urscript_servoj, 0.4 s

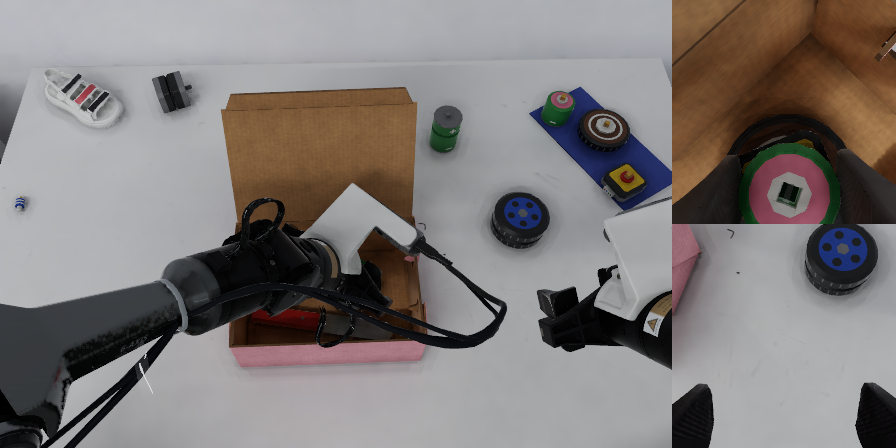R joints 19 54 -36 0 38 -1, 233 -218 167, 57 18 -80, 31 -95 1, 59. L joints -46 104 -61 4 21 -11, 307 -2 58, 39 -32 -86, -64 -77 0, 38. Camera 5 1 706, 49 2 -87, 1 -100 -2
servoj([0.3295, 0.9503, -0.6210, 0.0085, 0.6705, -0.0106]) # right
rq_move(86) # right
servoj([-0.8026, 1.8118, -1.0721, 0.0716, 0.3675, -0.1896]) # left
rq_move(144) # left

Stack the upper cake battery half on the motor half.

rq_move(85) # right
servoj([-0.8025, 1.7985, -1.0746, 0.0699, 0.3831, -0.1886]) # left
rq_move(255) # left
